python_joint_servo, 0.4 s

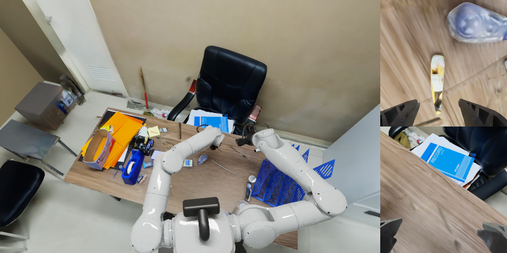R joints -126 10 131 -115 117 53 -24, 463 -299 247, 55 14 -82, 28 -96 2, 79. L joints -8 -104 36 -49 -16 25 -70, 532 -50 91, 29 25 -92, -79 60 -8, 39. Camera -91 33 1284, 54 -3 -84, -8 -100 -2
right.servo_j([-2.207, 0.173, 2.286, -2.004, 2.050, 0.919, -0.425])
right.gripper.move(0.079)
left.servo_j([-0.144, -1.820, 0.628, -0.857, -0.282, 0.435, -1.221])
left.gripper.move(0.039)

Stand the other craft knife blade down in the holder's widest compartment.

left.servo_j([-0.131, -1.841, 0.617, -0.832, -0.290, 0.435, -1.220])
left.gripper.move(0.040)
